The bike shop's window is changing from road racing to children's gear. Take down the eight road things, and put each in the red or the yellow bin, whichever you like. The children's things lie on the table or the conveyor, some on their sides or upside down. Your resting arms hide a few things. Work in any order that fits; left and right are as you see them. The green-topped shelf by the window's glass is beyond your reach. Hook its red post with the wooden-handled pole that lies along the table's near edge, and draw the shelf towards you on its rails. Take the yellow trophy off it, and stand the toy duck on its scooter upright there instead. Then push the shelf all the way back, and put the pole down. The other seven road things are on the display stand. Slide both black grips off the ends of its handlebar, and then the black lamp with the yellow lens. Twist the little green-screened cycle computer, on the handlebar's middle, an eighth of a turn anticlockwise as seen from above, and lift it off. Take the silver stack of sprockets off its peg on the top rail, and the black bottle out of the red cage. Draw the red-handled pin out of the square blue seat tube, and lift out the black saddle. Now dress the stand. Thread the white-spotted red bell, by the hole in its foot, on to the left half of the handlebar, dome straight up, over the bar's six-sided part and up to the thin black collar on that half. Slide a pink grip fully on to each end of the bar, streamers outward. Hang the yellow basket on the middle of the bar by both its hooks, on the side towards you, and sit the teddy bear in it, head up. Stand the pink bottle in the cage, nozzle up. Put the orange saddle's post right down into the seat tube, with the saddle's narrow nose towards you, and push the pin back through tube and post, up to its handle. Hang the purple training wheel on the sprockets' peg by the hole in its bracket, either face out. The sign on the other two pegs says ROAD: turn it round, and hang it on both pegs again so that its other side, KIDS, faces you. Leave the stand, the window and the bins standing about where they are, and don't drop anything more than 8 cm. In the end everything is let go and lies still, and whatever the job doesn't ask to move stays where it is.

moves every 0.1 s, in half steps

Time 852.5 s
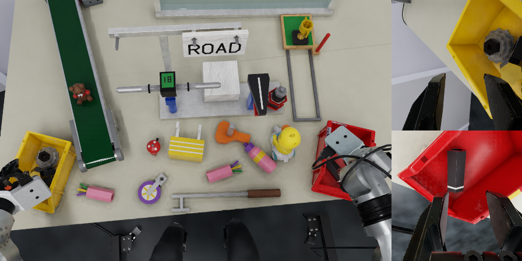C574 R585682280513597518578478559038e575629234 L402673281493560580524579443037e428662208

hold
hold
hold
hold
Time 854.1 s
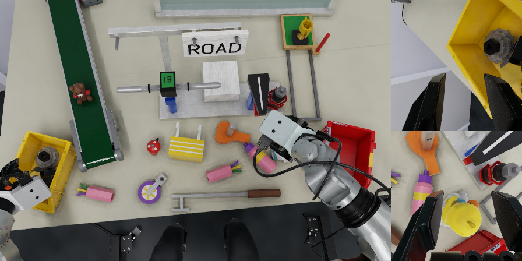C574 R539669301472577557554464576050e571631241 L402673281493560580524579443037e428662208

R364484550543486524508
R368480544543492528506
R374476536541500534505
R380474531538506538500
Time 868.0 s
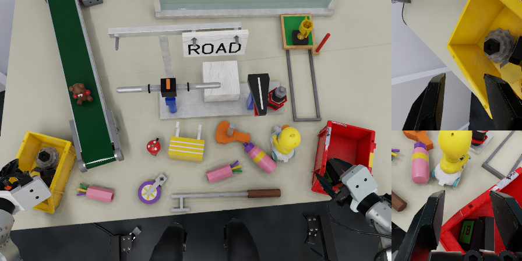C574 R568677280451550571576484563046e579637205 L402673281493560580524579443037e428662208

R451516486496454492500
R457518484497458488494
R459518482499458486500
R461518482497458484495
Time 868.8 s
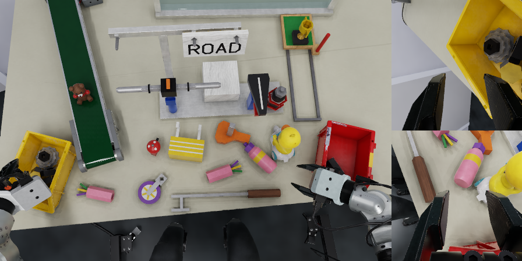C574 R553682275431562536529478593037e580637214 L402673281493560580524579443037e428662208

R466546464483454485500
R468554460477458487500
R470560459472462489500
R478564461466474494500
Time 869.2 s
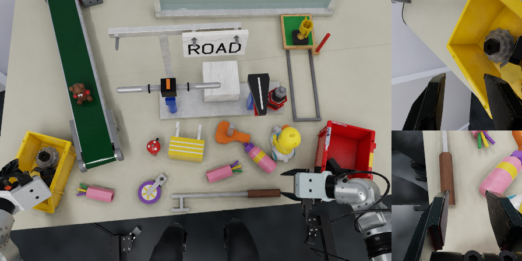C574 R547689271429570511502487599037e580642220 L402673281493560580524579443037e428662208

R479560469466482498500
R489542479476492501500
R497524488486496499500
R500508494
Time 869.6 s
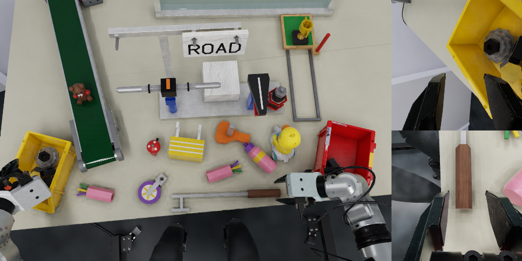C574 R546695268430571499497499600037e579647223 L402673281493560580524579443037e428662208

R496502498
R496500500
R494500500
R496500500
hold
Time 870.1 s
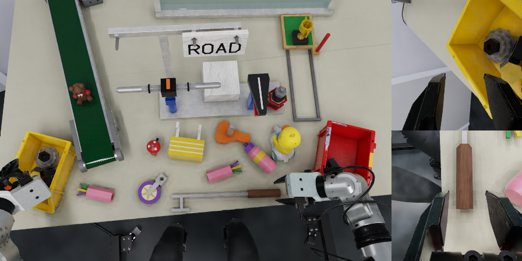C574 R545696268430571498497500600037e579647223 L402673281493560580524579443037e428662208

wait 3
R488512499
R478522497
R480520495
R484518495
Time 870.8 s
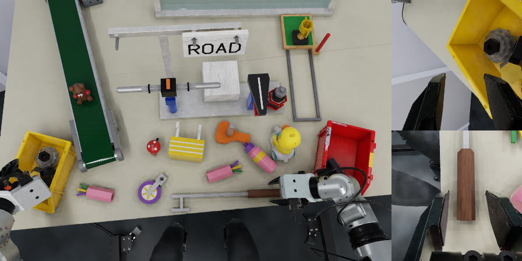C574 R542698267429570498497500600037e578649223 L402673281493560580524579443037e428662208

R486518497
R486518499
R490512500
R492512500
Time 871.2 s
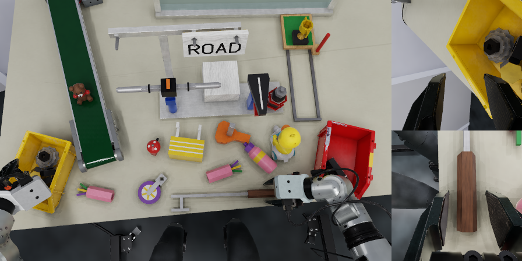C574 R540701267429570498497500600037e578651224 L402673281493560580524579443037e428662208

R490512498
R488514499
R488514497
R492510500
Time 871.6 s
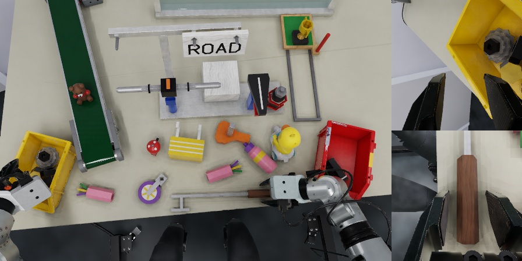C574 R538702267429570498497499600037e578652224 L402673281493560580524579443037e428662208

R498506498498500500474
R500506498498502500474
R502504498498502498485
R502504500498502498492
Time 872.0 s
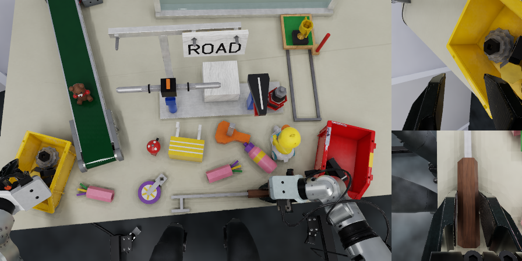C574 R537702267428570498496499600020e577652224 L402673281493560580524579443037e428662208

R502506498498502498492
R504504498498502498492
R502504498
R502504498
R502504498
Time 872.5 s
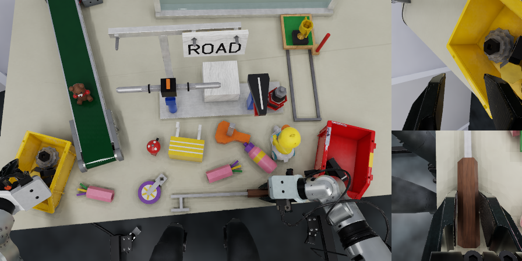C574 R537702267428570498496499600020e577652224 L402673281493560580524579443037e428662208

R502504498
R504504498
R502504498
R502504498
R502504498
R502504498
R504504498
R502504498
R502504498
R502504498
R502482498
R502458498
R510432508498506500490
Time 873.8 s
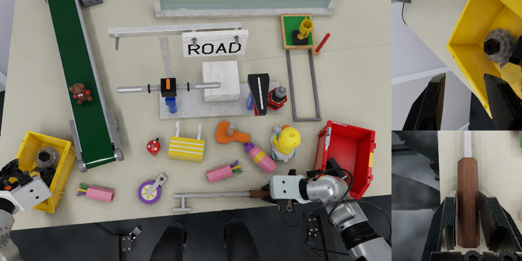C574 R539700267431572498498501600020e578649224 L402673281493560580524579443037e428662208

R507410524502510506490
R514402541502520508490
R518396551504526510490
R524400555506532510490
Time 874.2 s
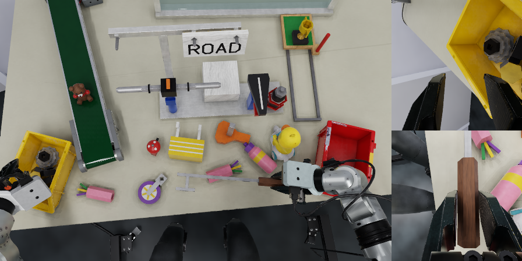C574 R542685273429571507511502599020e579641224 L402673281493560580524579443037e428662208

R526408553506534510490
R526418549506536510490
R524422549508536510490
R524432547509536512490
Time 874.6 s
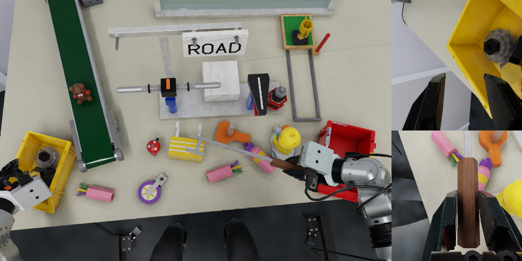C574 R547674281430568523533502594020e579635224 L402673281493560580524579443037e428662208

R524436547509534512490
R526442545509536512490
R526448543508536510490
R528456541508538508490
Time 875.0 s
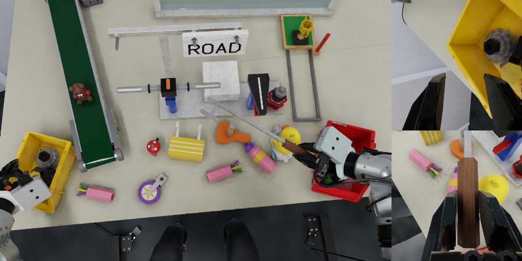C574 R552668288434563540553502585020e578633224 L402673281493560580524579443037e428662208

R530462541508538508490
R532470542508538504490
R532474544508538502490
R534482542506538502490
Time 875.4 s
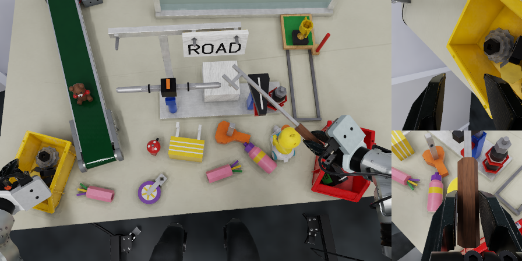C574 R558665295445562556572501570020e578633225 L402673281493560580524579443037e428662208

R534492540504538504490
R534494540504538506490
R534494540504538508490
R534494540501538512490
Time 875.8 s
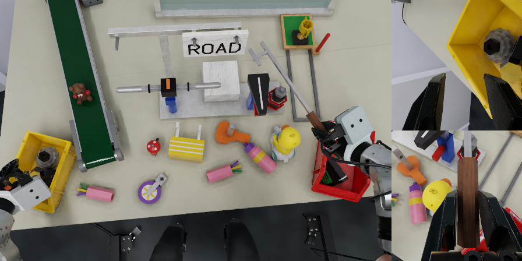C574 R564666301458561567586503551020e578636228 L402673281493560580524579443037e428662208

R532496540501536514490
R528496541501536516490
R528498541499536518490
R524494541497534520490
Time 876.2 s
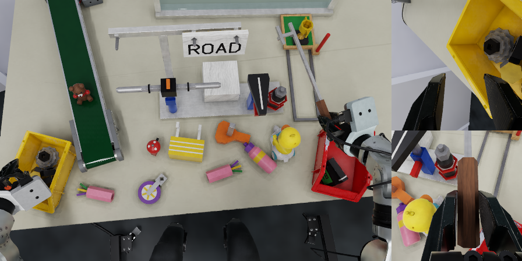C574 R569667308469559575594512531020e576639234 L402673281493560580524579443037e428662208

R524494541497534518490
R520498539493534516490
R520500539491534514490
R518496537490534508490
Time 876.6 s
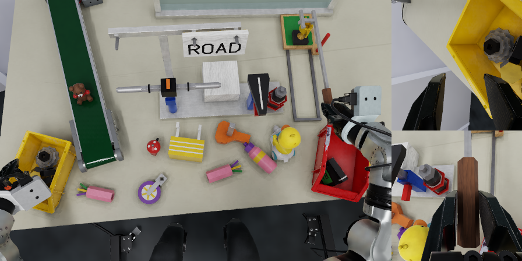C574 R572668315479560577597522510020e572640242 L402673281493560580524579443037e428662208

R519502533486534503490
R517502527482534497490
R511504523480532491490
R513504515481530483490
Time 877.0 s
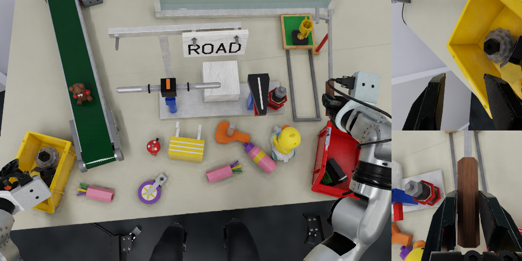C574 R573669319495570572597520488020e565637250 L402673281493560580524579443037e428662208

R509504514481524479490
R508502510483520475490
R510498508485516471490
R508498504491508480490
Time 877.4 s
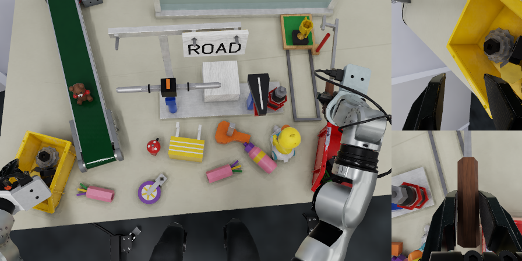C574 R574672320512578562597505475020e558634256 L402673281493560580524579443037e428662208

R506488506499504488490
R506486506504500494490
R495482512506498496490
R493480514508496498490
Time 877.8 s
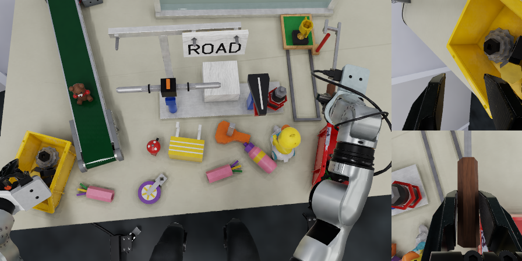C574 R575672320516578560596501473020e557634257 L402673281493560580524579443037e428662208

R497480512506498498490
R496486510506496498490
R500492506
R500496502
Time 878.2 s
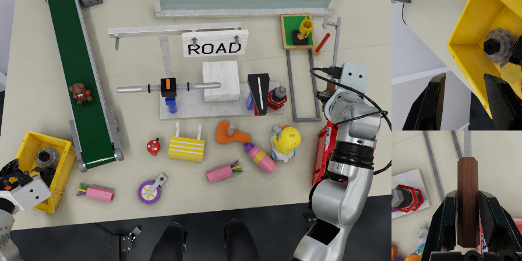C574 R575671321516577562597500475020e556633257 L402673281493560580524579443037e428662208

R500496500
R498496500
hold
hold
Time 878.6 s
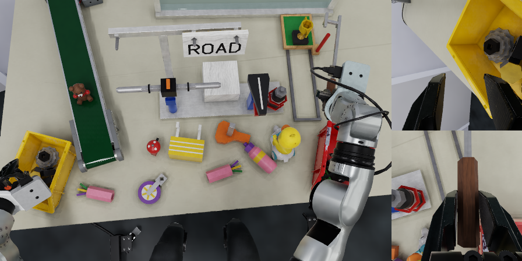C574 R575670321516576563597501475020e556633257 L402673281493560580524579443037e428662208

hold
hold
R502510502498502500490
R504516504496502498490
R506526504496502498490
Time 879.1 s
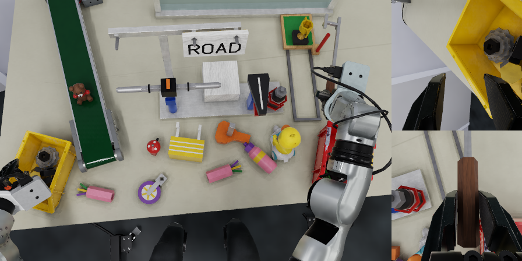C574 R575671321515577562596502474020e555633257 L402673281493560580524579443037e428662208

R506532502496502496490
R502538502
R498542502
R494540506
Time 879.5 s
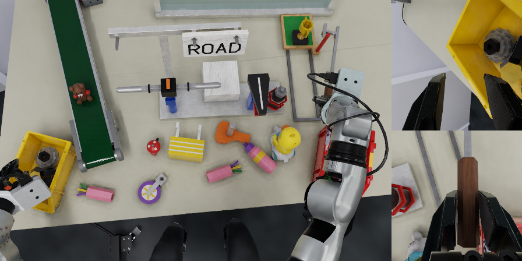C574 R576679321518579559596499472020e556637258 L402673281493560580524579443037e428662208

R492536510
R492528504
R492522498500496500490
R492504494500494502490
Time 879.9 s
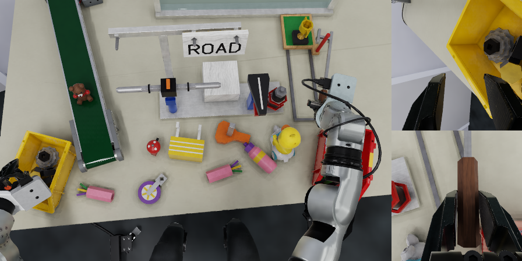C574 R575684320517578560597499474020e558641256 L402673281493560580524579443037e428662208

R503494484500496500490
R507492476498494500490
R503490476498490502490
R509482468494486504490
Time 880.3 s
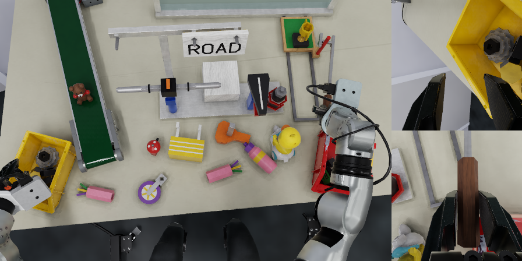C574 R578683316515579559597498477020e562642253 L402673281493560580524579443037e428662208

R518482459492484504490
R522484449488480503490
R527486445488480503490
R525490445486478501490
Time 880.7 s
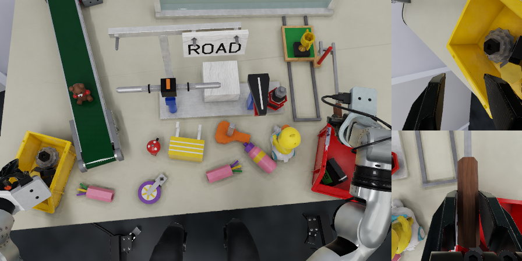C574 R582679308507582557599500488020e568639247 L402673281493560580524579443037e428662208

R529492445488480499490
R531494445488480499490
R533494443488480499490
R531498443490482500490
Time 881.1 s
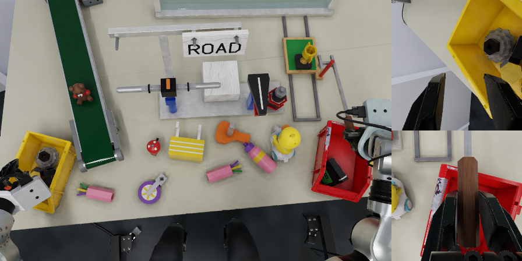C574 R587676299500585552600500501020e573635240 L402673281493560580524579443037e428662208

R533500439494484498490
R527502439498484500490
R523500441500484502490
R512498451506486504490
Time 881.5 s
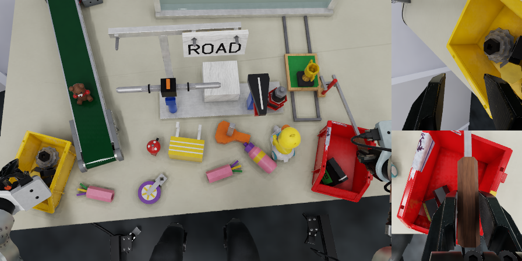C574 R593678287496587549599498510020e577631230 L402673281493560580524579443037e428662208

R506496460510490504490
R501494476510496504490
R496490490512496503490
R503492488510498502490
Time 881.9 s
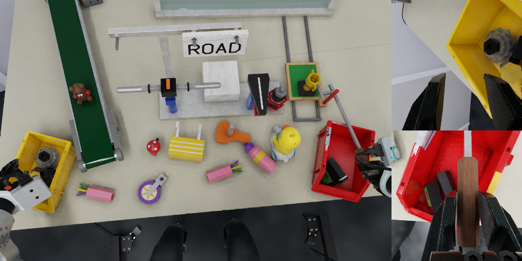C574 R593678281492586551599500515020e577626223 L402673281493560580524579443037e428662208

R511492482508500500490
R509496486508500500490
R509496486508502500490
R509496488506502500490
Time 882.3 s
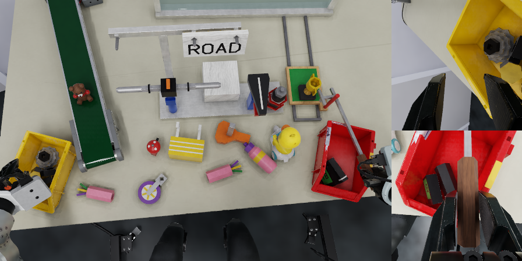C574 R593678278491584554599500516020e575621220 L402673281493560580524579443037e428662208

R509496488
R511496486504500500490
R511496486
R510496492
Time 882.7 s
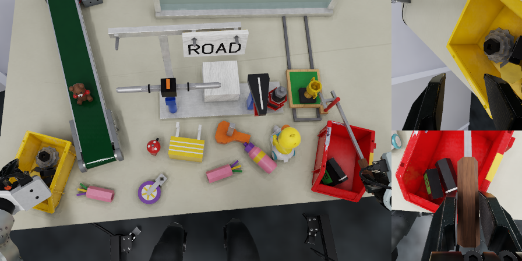C574 R593679276490583555599501516020e574619219 L402673281493560580524579443037e428662208

R510494498
R508494500
R508494500
R508494500
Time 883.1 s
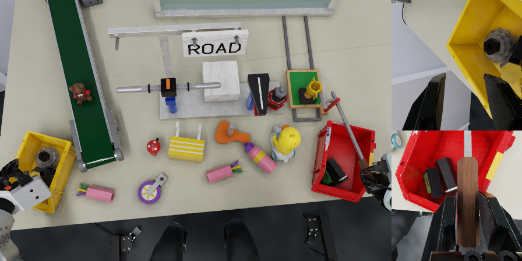C574 R593679275490583555599501516020e574619219 L402673281493560580524579443037e428662208

R508494500
R508494502
R506496502
R506498500
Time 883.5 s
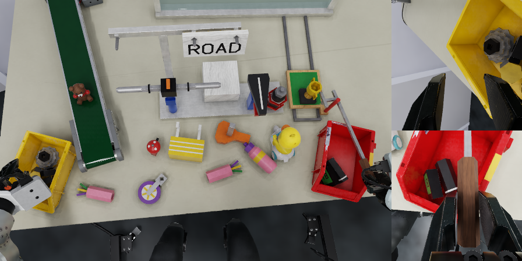C574 R594678276490583555599501516020e574619219 L402673281493560580524579443037e428662208

hold
hold
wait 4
R498488508
R495478516502500500490
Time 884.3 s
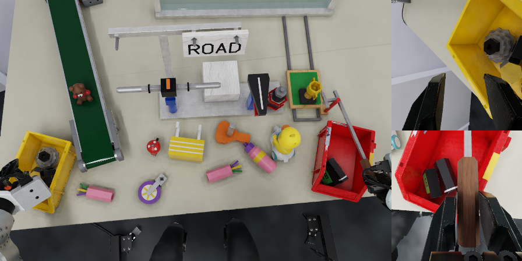C574 R594677276491583555599501515020e574618219 L402673281493560580524579443037e428662208

R495460514
R496450508
R494454500502492504490
R494458500504486506490
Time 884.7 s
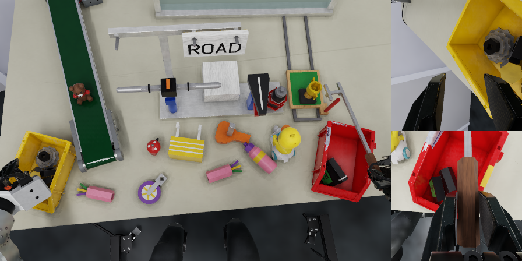C574 R593670277488582556598503517020e573617219 L402673281493560580524579443037e428662208

R490472498504476510490
R488476497506468510490
R486482495506464510490
R482490491506462510490
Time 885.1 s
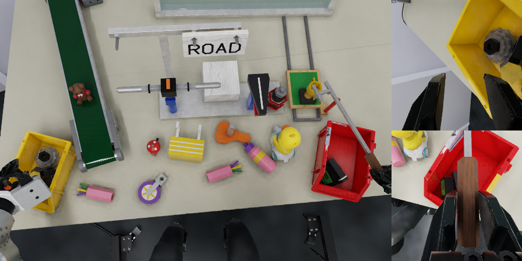C574 R591665276473579555594508534020e573617219 L402673281493560580524579443037e428662208

R480494489506462510490
R476494489506462510490
R474496489506462508490
R472496489506462508490
